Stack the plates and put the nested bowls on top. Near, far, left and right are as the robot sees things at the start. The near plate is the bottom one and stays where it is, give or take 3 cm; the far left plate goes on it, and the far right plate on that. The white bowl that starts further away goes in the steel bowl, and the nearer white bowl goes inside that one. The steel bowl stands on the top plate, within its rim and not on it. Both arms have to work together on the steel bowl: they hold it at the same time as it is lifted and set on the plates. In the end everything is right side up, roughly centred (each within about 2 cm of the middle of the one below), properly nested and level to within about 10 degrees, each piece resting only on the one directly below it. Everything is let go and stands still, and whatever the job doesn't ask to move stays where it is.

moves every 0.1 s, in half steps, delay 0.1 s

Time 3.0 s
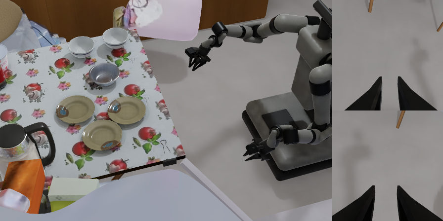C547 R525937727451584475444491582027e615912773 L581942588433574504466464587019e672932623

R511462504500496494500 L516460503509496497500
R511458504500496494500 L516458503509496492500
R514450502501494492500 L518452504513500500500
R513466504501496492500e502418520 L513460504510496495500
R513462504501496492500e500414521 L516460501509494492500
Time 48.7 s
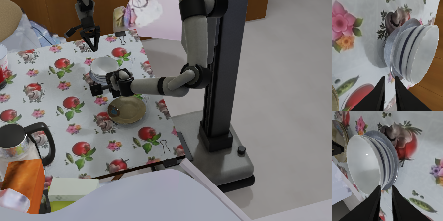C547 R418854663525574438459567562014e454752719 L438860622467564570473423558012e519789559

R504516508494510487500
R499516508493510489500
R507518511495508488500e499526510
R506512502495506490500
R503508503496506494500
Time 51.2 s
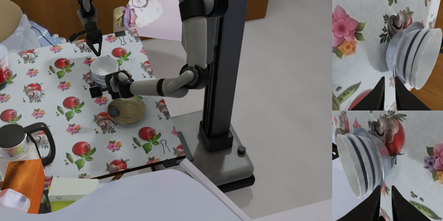C547 R421863665528562427478578558014e454763720 L437863623466562571474422556012e518791560

R513518466494500498500 L485514533505504504500
R507510471 L476498528504502506500
R504506474 L485498527
R500502485 L493498517
R499498489 L495498509e487486502
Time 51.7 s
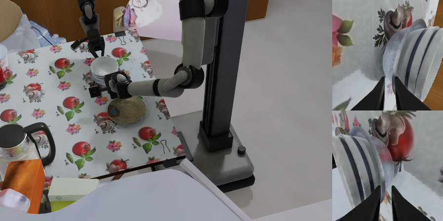C547 R424867659529560425479580556014e453767718 L435867629467559574476419554012e514793563

R499498491 L496496507e485480500
R499498491 L496496505
R499498491497500501486 L496494507499500502487
R499498491497500501486 L499496508500500500487
R498498493 L502500507
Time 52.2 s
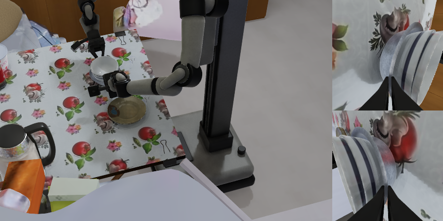C547 R424867658529560425479580556004e453767717 L434866630466558574476419553003e512791563

R500498494 L504498508
R501490490 L505492504e493480496
R504482489 L506484502e492472491
R514466471 L516470484
R518454456 L519454466
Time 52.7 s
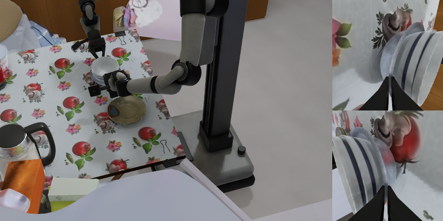C547 R425866657529560426479580557003e453766718 L435866628466560572475420555003e512788562

R521450440 L525450454
R525456435 L527456448
R525464443e502492507 L529466457
R527474441e501502504 L531474455
R529478436 L531476449
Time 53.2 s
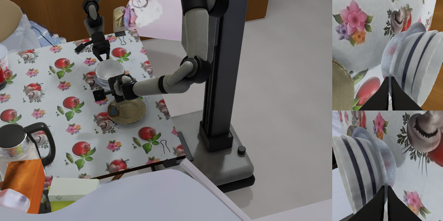C547 R432859644529561426478580557003e453763719 L442859615466560572474420555003e519778555

R526482439 L528478452
R527488435 L531484449
R531492434 L532488447
R533494437e498530493 L532490452
R531496436e498536493 L535492450
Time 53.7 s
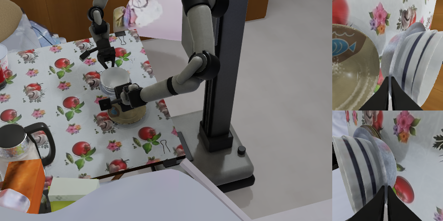C547 R439856629528560425478580556003e452765717 L449857600466560572475420555003e526771552

R532496439 L535494450
R531498443 L530494457
R516494463 L516492478
R514496471e503526499 L513494485
R513498473e504530499 L514496483
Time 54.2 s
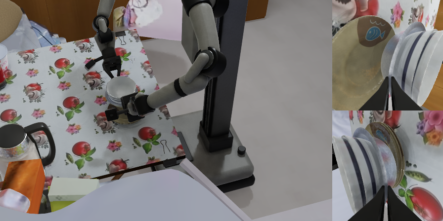C547 R445857617528560425478580556003e452772713 L456858589466561572475420555003e530767551

R516498469 L516494484504504499498
R516500476 L514496490
R507496477 L509494492
R506494481 L508492494
R506494481e503516497 L508494496
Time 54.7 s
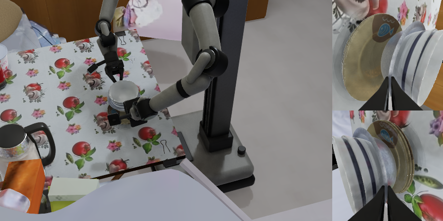C547 R448858612529560425478580556003e452777712 L458858584466561572475420555003e531766551

R506496481e503518497 L508494496
R508496482 L507494498
R508498488 L506494500e507504498
R501494490 L503494503e507506498
R502494494 L501492509
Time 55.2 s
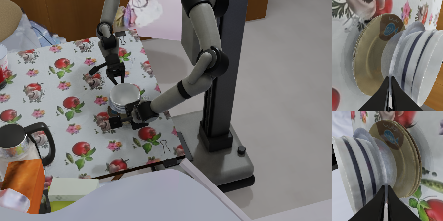C547 R449858609528560425479580556003e453780711 L460859580466560572475420555003e532766550

R499494496 L503494511
R499494496 L501492511
R499494496 L501492511
R499494497 L501492511
R499494497 L501494509
R499496497 L501494509
L499494508
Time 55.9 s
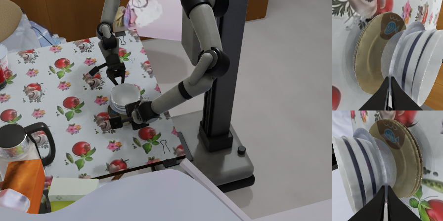C547 R449859609529560425479580556003e453780711 L460859580467560573475420555003e532767550

L499494508
R499496497 L498496506
R499496497 L498496506
L500496506
L498496506
L496496505
L499496504
L499496504
L499496504
R501496498 L497496503
L497496503
R501496498 L499496504
L499496504
R501502496 L497502503
R499508496 L497508501
R497518495 L498520499
R500524494 L499526497
R504520495 L500524500
R505514497 L500518500
R503504499 L498510499
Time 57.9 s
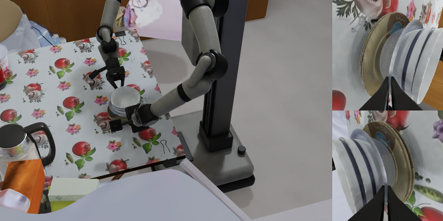C547 R449863609528560425478580556003e453783709 L460862580467560573476420555003e531769551

L498506499
R501498498500500500514 L499506497500498500514
R503498499500500500510 L499506497500498500511
R502498501500500500507 L500506494500498500508
R503500509 L503506484
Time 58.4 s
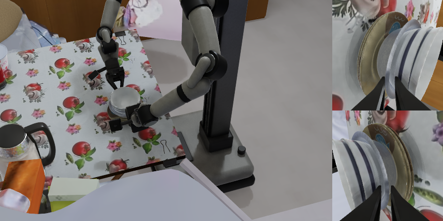C547 R448863608528560425478580556012e453783709 L460862581467558574477419553012e531770551

R498498520e505502518 L509504473
R493496534e507498525 L515502461
R485488552 L521490442494498498500
R481482565 L528484425492496498500
R478490556 L522488431490496499500
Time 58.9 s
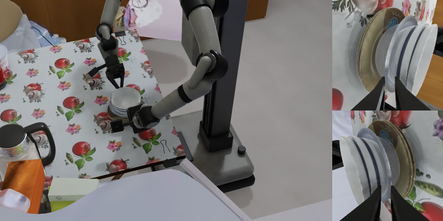C547 R448860612529557423479582553012e454782713 L462860579468555577477417550012e532769551

R475478557506502502538 L525478430490496499538
R479462565504500499538 L530464428492496498538
R478466562504500499525 L527468429490496497524
R477482551506502502506e510478535 L517476440490498499505
R490494530e508494521 L514494464492498498500
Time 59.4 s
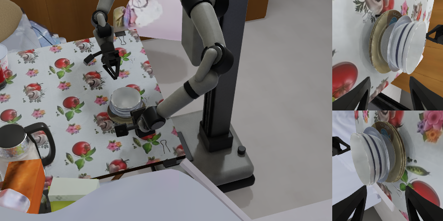C547 R443852622529557423478582553048e454774720 L466852568467556576477417551049e535762550

R499506523506502500500 L510504474492498498500
R503516524509500499500 L510508474492498498500
R501512521506500500500 L510508476492498498500
R502512520 L507506477492498498500
R500512519506502500500 L508506475492496498500
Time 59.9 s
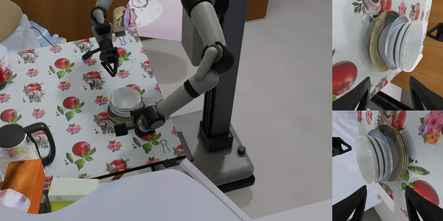C547 R442850623528557423478582553048e455774722 L466851567467556576478417551049e535761550

R501510515 L507506479492496498500
R505506510 L505504485
R503502505 L500500494
hold
hold
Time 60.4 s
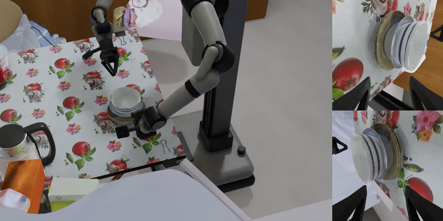C547 R442851625528559424478581555048e455773723 L467852564467559574476419554049e536760550

hold
hold
hold
hold
hold
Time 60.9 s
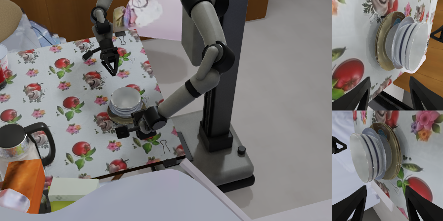C547 R442852625528559424478581555048e455773723 L467852564466559574476419554049e536760550

hold
hold
hold
hold
hold
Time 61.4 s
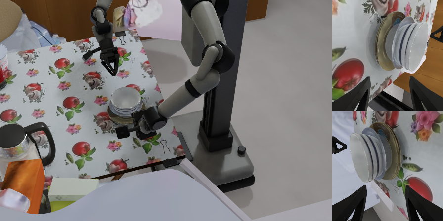C547 R442852625528559424478581555048e455773723 L467852564466559573476419554049e536760550

hold
hold
hold
hold
